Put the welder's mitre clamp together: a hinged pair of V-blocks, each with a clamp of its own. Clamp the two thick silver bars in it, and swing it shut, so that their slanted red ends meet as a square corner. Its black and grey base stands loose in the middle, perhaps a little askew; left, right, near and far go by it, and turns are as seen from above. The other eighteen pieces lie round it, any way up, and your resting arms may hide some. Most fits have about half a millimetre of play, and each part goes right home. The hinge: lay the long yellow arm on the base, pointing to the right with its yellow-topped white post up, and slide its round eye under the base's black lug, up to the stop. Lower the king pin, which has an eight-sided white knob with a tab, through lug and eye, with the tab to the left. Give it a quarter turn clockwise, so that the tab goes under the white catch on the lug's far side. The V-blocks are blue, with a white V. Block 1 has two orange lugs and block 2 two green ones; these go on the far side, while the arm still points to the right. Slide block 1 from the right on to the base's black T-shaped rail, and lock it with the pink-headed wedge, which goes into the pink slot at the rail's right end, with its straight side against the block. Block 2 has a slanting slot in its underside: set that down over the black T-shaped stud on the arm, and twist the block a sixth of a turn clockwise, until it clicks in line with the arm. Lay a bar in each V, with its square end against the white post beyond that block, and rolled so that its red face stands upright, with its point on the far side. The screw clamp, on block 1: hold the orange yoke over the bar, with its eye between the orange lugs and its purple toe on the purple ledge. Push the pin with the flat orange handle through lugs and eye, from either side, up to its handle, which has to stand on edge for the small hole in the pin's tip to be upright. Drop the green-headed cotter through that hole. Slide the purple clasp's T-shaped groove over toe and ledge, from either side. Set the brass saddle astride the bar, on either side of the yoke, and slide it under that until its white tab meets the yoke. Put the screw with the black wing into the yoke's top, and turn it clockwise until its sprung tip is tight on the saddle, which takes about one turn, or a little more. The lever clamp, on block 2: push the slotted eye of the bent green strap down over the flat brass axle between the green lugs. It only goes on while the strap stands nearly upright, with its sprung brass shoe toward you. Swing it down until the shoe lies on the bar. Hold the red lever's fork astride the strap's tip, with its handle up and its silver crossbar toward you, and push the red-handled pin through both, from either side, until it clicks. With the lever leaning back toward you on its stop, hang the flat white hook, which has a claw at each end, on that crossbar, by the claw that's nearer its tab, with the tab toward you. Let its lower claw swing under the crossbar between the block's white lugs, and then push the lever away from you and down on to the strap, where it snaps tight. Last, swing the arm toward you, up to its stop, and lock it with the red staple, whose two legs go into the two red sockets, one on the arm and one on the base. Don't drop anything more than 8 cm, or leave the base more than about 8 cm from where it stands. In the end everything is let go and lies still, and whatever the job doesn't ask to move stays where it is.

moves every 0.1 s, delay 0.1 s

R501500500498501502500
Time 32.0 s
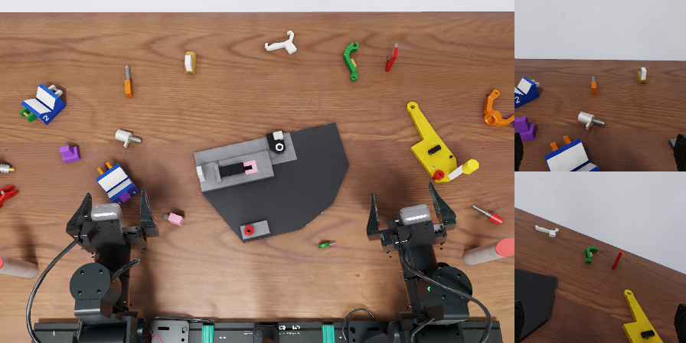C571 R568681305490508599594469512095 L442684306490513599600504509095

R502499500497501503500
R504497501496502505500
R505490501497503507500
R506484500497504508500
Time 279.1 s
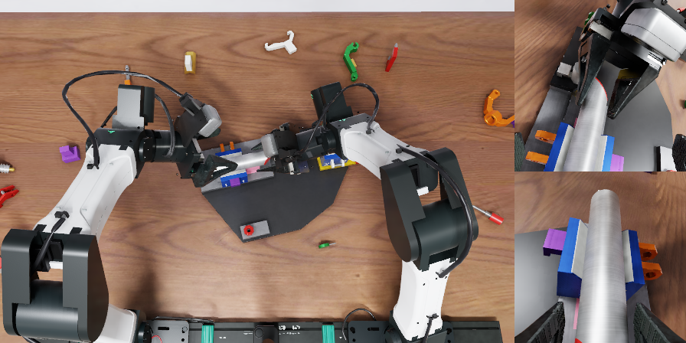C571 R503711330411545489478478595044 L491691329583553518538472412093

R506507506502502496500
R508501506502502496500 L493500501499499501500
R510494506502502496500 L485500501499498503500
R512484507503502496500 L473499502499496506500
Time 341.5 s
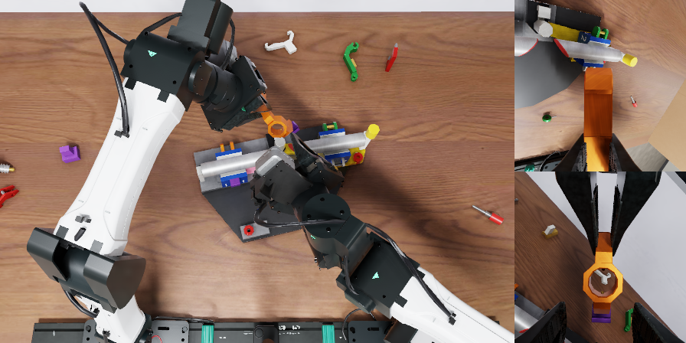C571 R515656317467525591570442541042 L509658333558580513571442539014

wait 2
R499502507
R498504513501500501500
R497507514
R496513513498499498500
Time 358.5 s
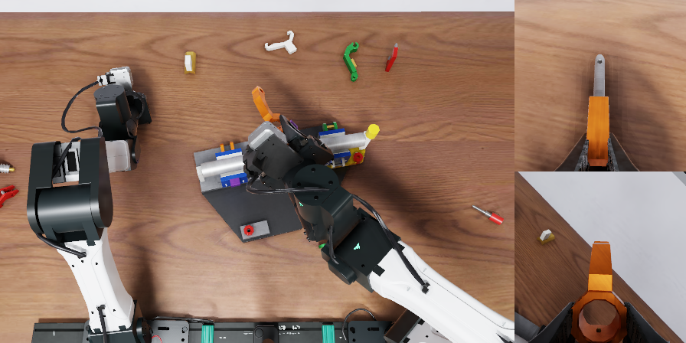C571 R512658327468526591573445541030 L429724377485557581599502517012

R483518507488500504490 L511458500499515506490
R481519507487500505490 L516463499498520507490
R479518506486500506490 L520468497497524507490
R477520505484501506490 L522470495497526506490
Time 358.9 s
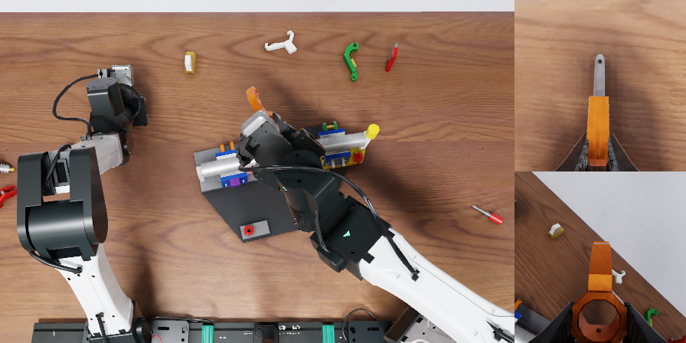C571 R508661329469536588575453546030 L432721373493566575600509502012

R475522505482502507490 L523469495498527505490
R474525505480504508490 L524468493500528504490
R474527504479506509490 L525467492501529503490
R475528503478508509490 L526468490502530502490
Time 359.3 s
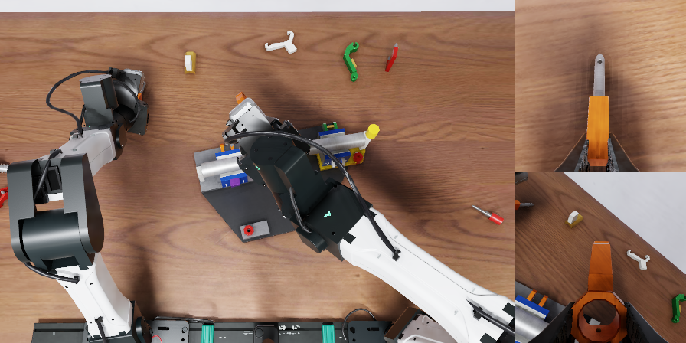C571 R503667331471552581580467550030 L437721367508575566597511476012

R476528501478509509490 L527469489503530501490
R477528500478511509490 L527469487503530500490
R478529499479512509490 L528469485504531498490
R480530498479513508490 L528469483505531496490
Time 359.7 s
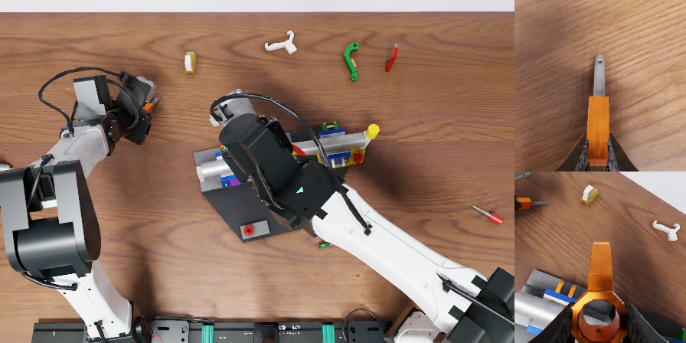C571 R497673331476567570587483546030 L443720360524580554587507451012

R482531497479514506490 L529469483507531495490
R483531496480515505490 L529468482509531493490
R484530495481515505490 L530467481510531492490
R487530494483514504490 L530466480511530490490
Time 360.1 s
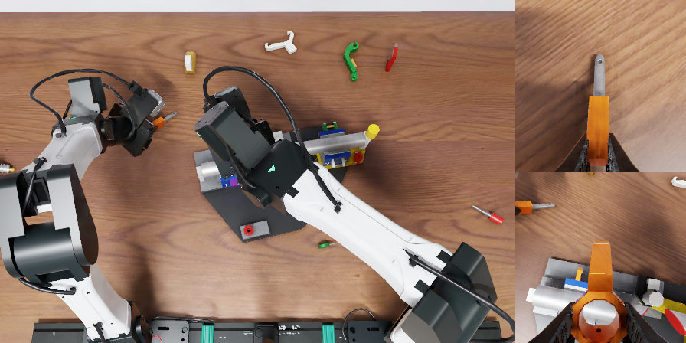C571 R494679329483580558594495535030 L449719350542581541570499429012

R489530494485513503490 L530465481513530488490
R491532495489510501490 L529464481515528486490
R492534496492507500490 L529464480516527485490
R495529496494504499490 L528464480517525483490
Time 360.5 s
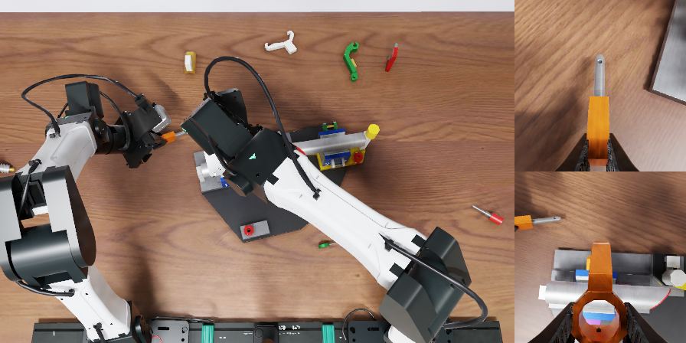C571 R492684328486585551597502523030 L456716342560574529549494413012

R496523497495501498490 L526465482518522483490
R497520497496500497490 L522468487517518485490
R497520497497499497490 L519472487515514486490
R498519498497499497490 L518475487513512486490
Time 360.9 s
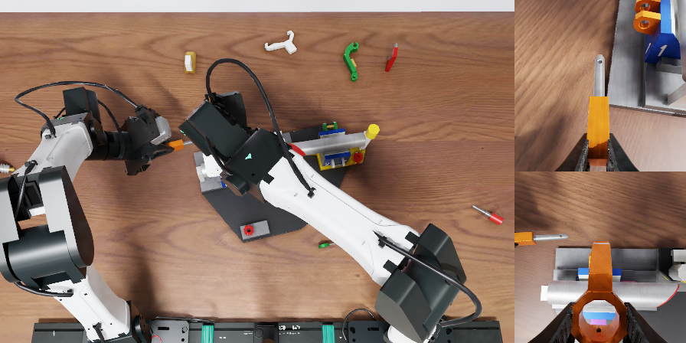C571 R492685328486585550598503521030 L461711337573564524532499405012

R498519498497499497490 L516478487511510487490
R498519497497499496490 L514481488509508488490
R498519497497499496490 L512487490508505490490
R498519498497499496490 L510492491506504491490
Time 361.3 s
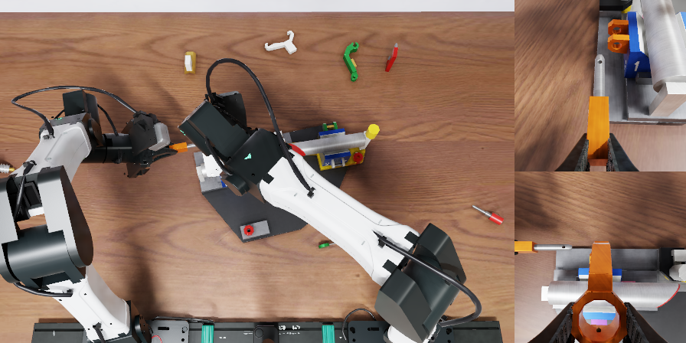C571 R491685328486585550598504521030 L463708335579557522524504403012

R498519498497499496490 L510497490504503491490
R498519498497499496490 L509498492504503491490
R498519498497499496490 L509499492502502492490
R498519498497499496490 L508499493501501493490
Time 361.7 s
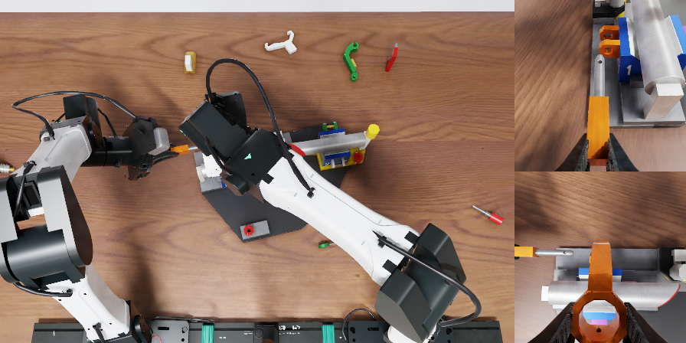C571 R491686328486586550598503521030 L464709334581554522522506403012

R498516498498499497490 L507497493501501493490
R499509498 L507497493500501493490
R501504499 L507497493500500493490
R501503499 L507497494499500493490
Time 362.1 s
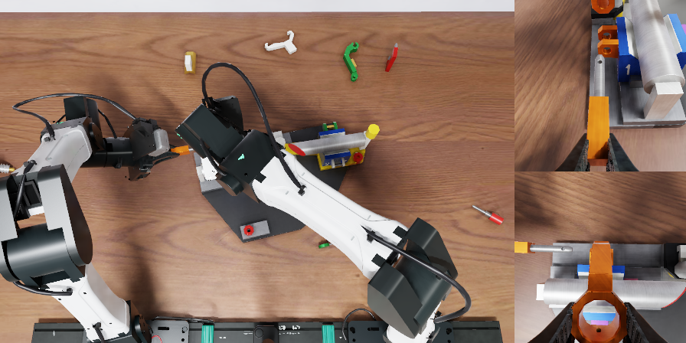C571 R491689327488587548598502521030 L464709334581554522521507403012

R501503499 L507497493499500493490
R502503499 L507496494499500494490
R502503499 L507496494499500494490
R502503499 L507496494499500494490
R502503499 L507496494500500494490
R502503499 L507496494500500494490
R502503499 L507496494499500494490
R502504498 L507496494499500494490
R502504498 L507496494499500494490
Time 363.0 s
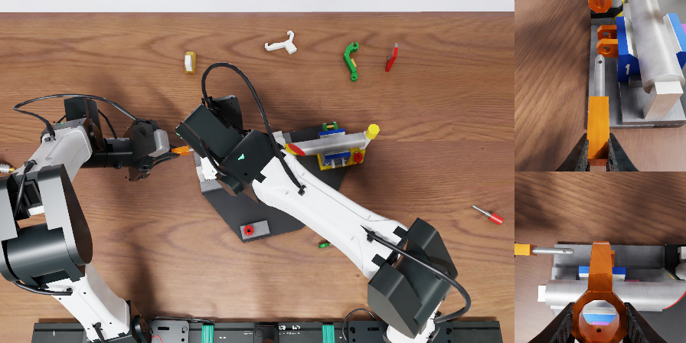C571 R490689328487586549598502521030 L464709334581554522521508403012

R502504498 L507496494499500494490
R502504498 L507496494499500494490
R502504498 L507496494499500494490
R502503499 L507496494499500494490
R502502499 L506496495500500494490
R502502499 L504496497500500496490
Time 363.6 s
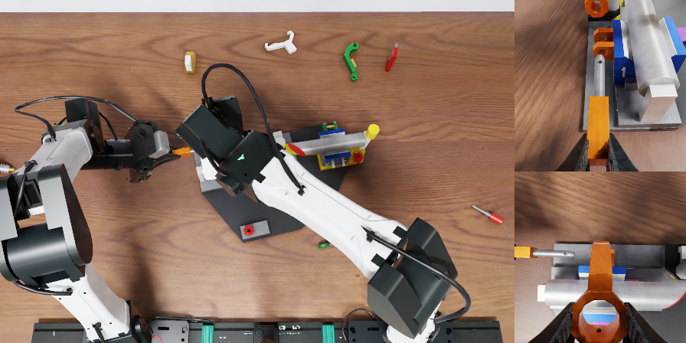C571 R490689328488587549598502522030 L465709332583551521521506402012

R502502499 L503496499
R502502499 L502497500
R502502499 L501498500
R502502499 L501498500
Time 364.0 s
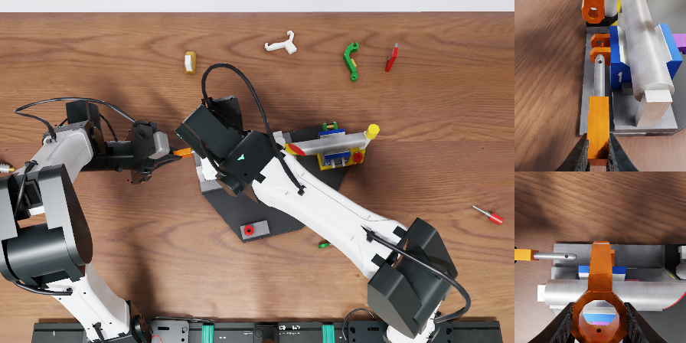C571 R491690327488587548598502522030 L465709332584550521522505402012

R502501499 L501498500
L501498500
L501498500
L501498500
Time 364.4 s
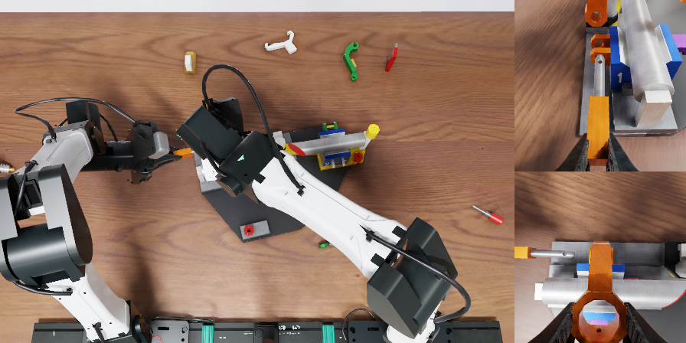C571 R491690327488587548598501521030 L465709332584550521522505403012

hold
R500503500
R500505500
R500506500
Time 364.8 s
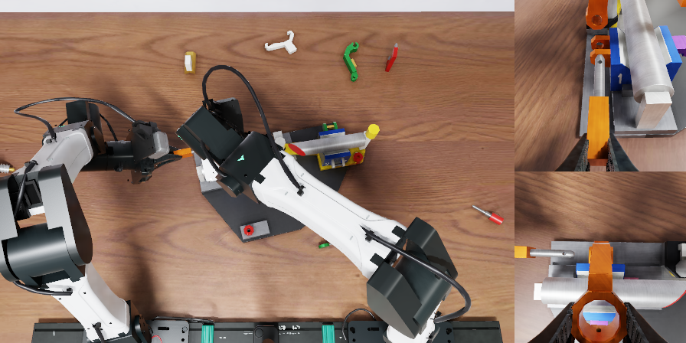C571 R491691327488587548598501521030 L465708332584549521522505403012

R500507500
R500507500
R500508500
R500505500
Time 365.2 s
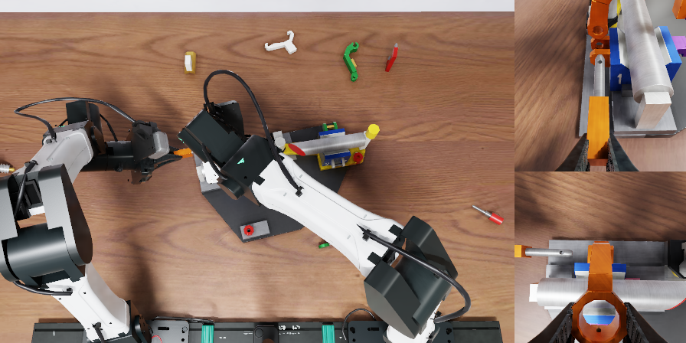C571 R491694327488587548598501521030 L465708332584549521522505403012

R499502500
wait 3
R499501501
R499502501
R500502501
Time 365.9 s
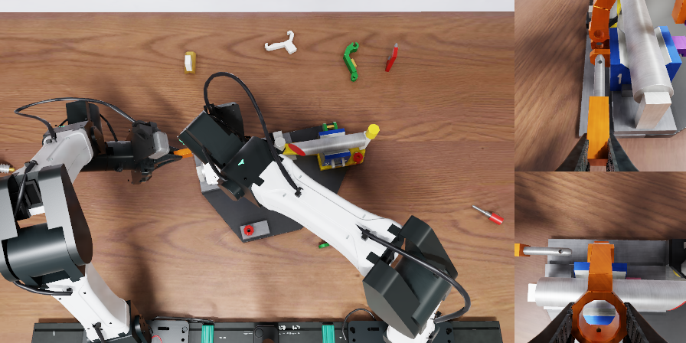C571 R491694327488587548598502522030 L465708332584549521522505403012

R500503500
R500504500
R500503500
R500503500
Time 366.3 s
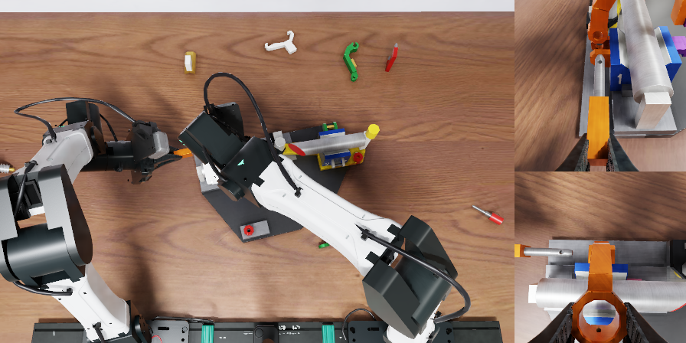C571 R491694327488587548598502522030 L465708332584549522522505403012

R501503500
R501503500
R501502500
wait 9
R500501501
R500501501499500499490
R500502501
R500502502
hold
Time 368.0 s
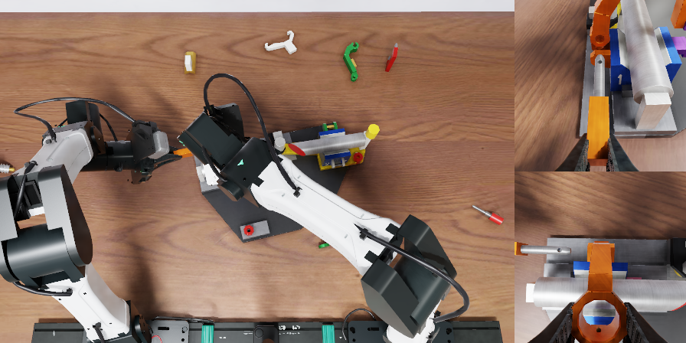C571 R491696327489587548598501522030 L465708332584549522522505403012

R499500502
hold
R500501502
R500501502
R500502502
R500503502
R500504502
R500504501
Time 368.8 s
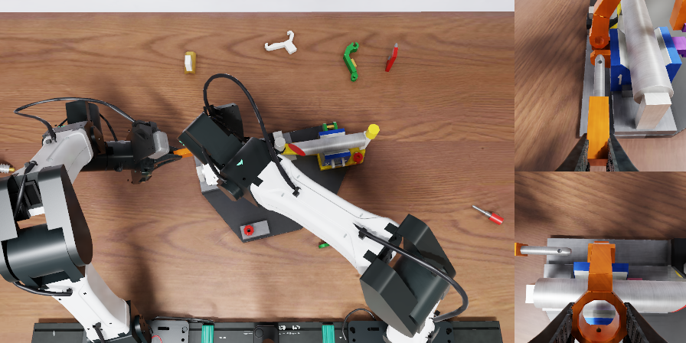C571 R491696327488587548598501522030 L465708332584549522522505403012

R501504501
R501503501
R501503501
R500502501
R500502501
R500502501
R500502501
R500502501
R500502501
R500502501
R500502501
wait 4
R500502501
hold
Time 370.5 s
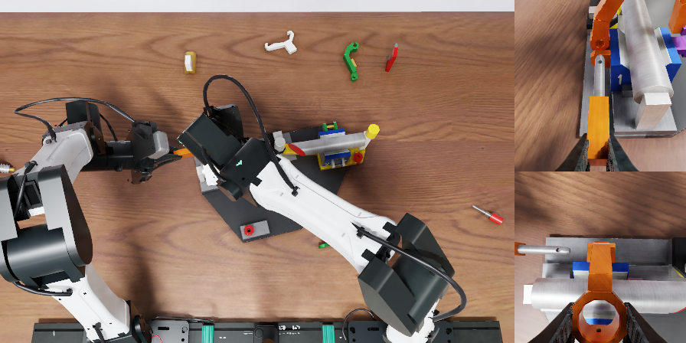C571 R491697327489587548598501522030 L465708332584549522522505403012

R500502501
R500502501
R500502500
hold
hold
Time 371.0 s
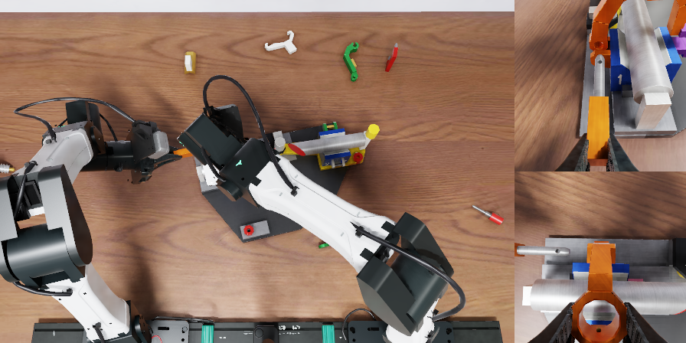C571 R491697327489587548598501522030 L465708332584549522522505403012

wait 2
R501501500
R501502500
hold
R499501500
R499501500
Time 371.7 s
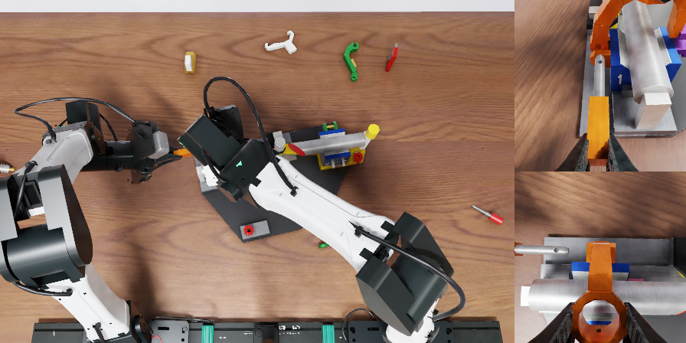C571 R491698327489587548598501522030 L465708332584549522522505403012

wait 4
R500503500
R500506500
R500507500
R500507499
R500505499
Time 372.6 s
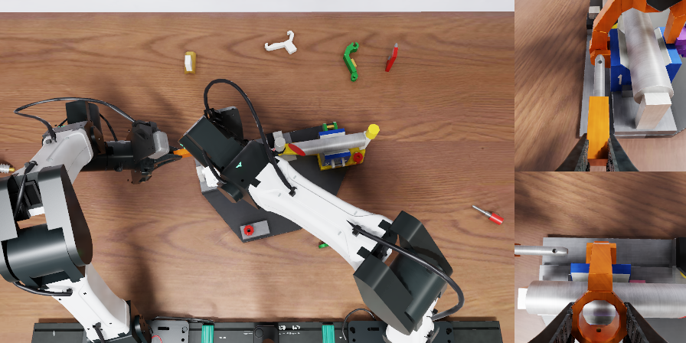C571 R491700327489587548598501522030 L465708332584549522522505403012

R500502499
hold
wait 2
L500504500
L500507500
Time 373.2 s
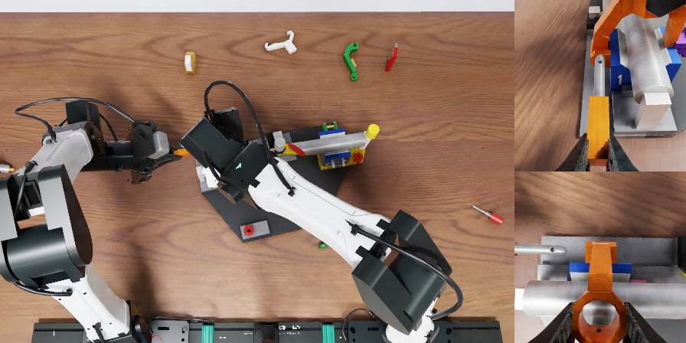C571 R491700327489587548598501522030 L465708332584549522522506403012

L500510500
L500513499
L500513498497499500490
L504513498496499500490
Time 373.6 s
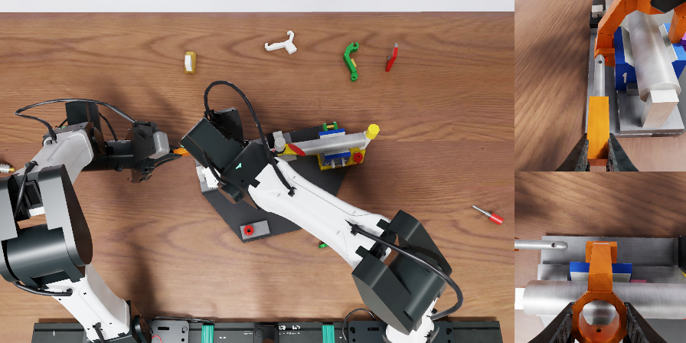C571 R491700327489587548598501522030 L465709333584549523522509403012

L506513498495499499490
L507512499495499499490
L507511497495500499490
L506510496494500499490
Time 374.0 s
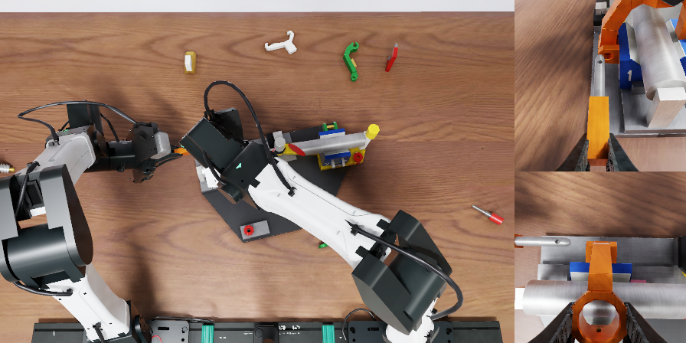C571 R491700327489587548598501522030 L466710334584549525523510403012

L503509497495500500490
L503509497495500500490
L503509497496500500490
L503509497496501500490
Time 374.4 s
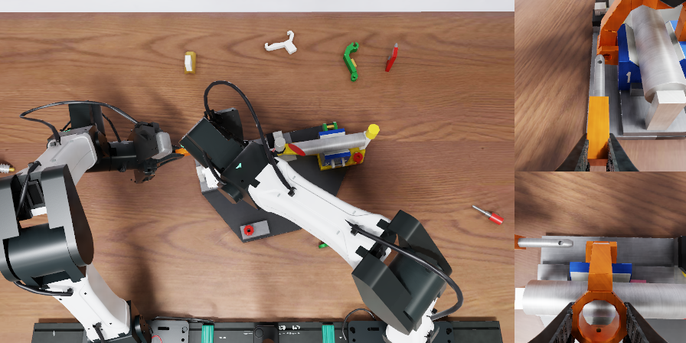C571 R491700327489587548598501522030 L466710334584549525523509403012

L503509497496501500490
L503509497496501500490
L503509497496501500490
L503509497496501500490
L503509498497501500490
L503509498497501500490
L503509497496501500490
L503509497496501500490
L503509497496501500490
L503509498496501500490
L503509498496501500490
L503509498497501500490
L503509498497501500490
L503509497496501500490
L503509497496501500490
L503509497496501500490
L503509498496501500490
L503509498497501500490
L503509498497501500490
L502508497496501500490
L500507497496501500490
L503508499496501500490
L506509500
L507509501
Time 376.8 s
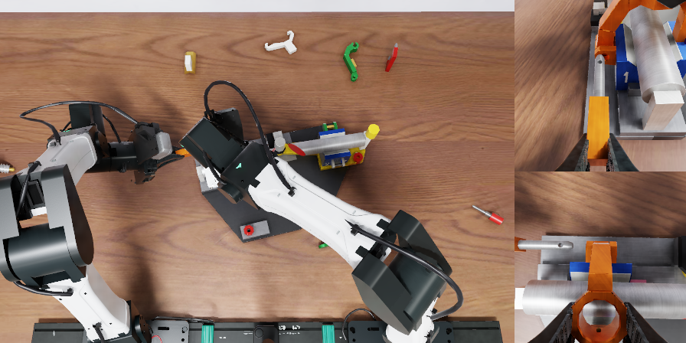C571 R491700327489587548598501522030 L466710333584549524523507403012

L506509500497501500490
L504510499496500500490
L502510498496500500490
L503510498496500500490
